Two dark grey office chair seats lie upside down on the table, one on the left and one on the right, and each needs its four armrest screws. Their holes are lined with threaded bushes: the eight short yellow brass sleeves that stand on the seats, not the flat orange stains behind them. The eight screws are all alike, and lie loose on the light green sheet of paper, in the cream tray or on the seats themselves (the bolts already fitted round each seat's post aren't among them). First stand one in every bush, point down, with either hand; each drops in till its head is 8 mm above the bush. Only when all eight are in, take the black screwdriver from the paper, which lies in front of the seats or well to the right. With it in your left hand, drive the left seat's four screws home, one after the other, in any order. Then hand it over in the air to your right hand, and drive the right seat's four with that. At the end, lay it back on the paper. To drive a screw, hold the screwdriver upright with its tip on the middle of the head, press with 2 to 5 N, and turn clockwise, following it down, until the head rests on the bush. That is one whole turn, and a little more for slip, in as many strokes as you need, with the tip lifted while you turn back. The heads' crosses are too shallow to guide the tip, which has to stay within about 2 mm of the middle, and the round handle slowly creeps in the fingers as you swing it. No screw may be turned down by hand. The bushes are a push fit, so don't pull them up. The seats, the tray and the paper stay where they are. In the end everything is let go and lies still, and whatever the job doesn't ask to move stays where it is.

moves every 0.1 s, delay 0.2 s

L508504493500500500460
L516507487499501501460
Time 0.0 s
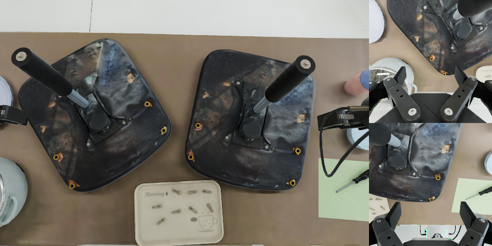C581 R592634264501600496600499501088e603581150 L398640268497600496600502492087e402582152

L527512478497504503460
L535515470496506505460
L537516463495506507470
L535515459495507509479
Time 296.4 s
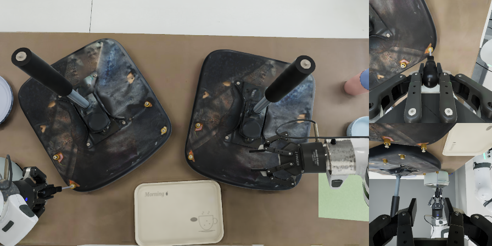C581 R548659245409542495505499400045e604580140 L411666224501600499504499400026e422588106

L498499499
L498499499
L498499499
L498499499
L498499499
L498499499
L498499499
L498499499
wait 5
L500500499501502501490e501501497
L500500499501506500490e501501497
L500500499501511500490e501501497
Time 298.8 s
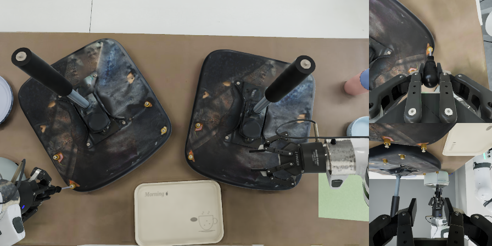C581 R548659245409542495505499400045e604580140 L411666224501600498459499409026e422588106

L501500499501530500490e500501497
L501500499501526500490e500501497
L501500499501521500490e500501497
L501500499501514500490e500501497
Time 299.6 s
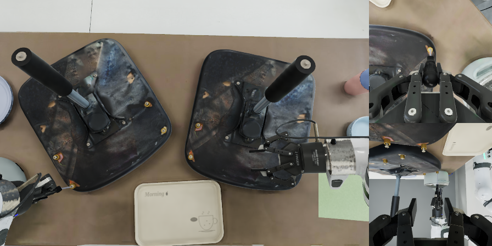C581 R548659245409542495505499400045e604580140 L411666224501600498421500439026e422588106

hold
L501501499
hold
hold
Le495499498
Le495499498
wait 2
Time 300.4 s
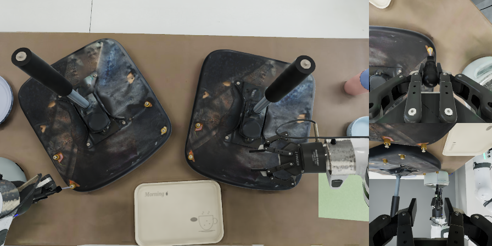C581 R548659245409542495505499400045e604580140 L411666224501600498420500440026e422588106

hold
hold
L498502501
L498501501
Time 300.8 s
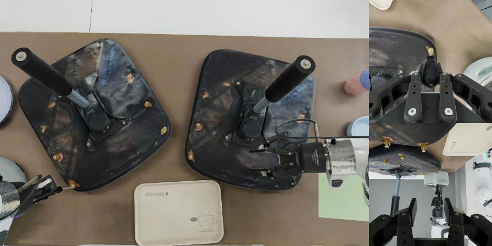C581 R548659245409542495505499400045e604580140 L412666224502600499420501440026e421588105

L498501501
L498501501
L498501501
L498501500
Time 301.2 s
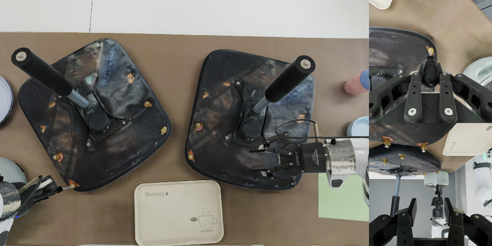C581 R548659245409542495505499400045e604580140 L412666224501600499420501440026e421588105

L498501500
L498501500
L499501500
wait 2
L499494501
L499487501
L499487501
L501487501
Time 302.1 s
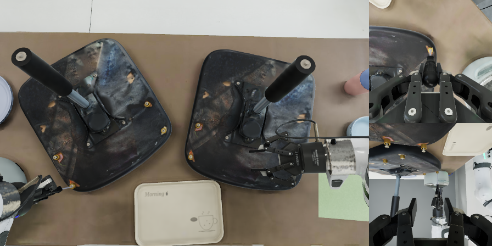C581 R548659245409542495505499400045e604580140 L411666224501600499420500439026e421588105

L503487501e491497501
L504487501e489497501
L505488501499477499490
L506489502499455499490
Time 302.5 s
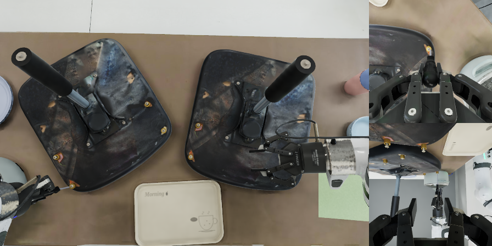C581 R548659245409542495505499400045e604580140 L410666224500600499421499439026e420588104

L505491502499438499490
L505491502499430499490
L506491502499427499490
L506490501500426499490
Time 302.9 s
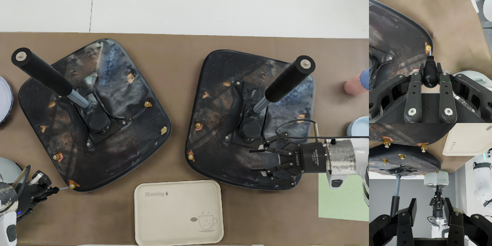C581 R548659245409542495505499400045e604580140 L410666223499600499454499411026e421589105

L506490501500448499490
L506490500501471499490
L507491500502488499490
L508492501502495498490
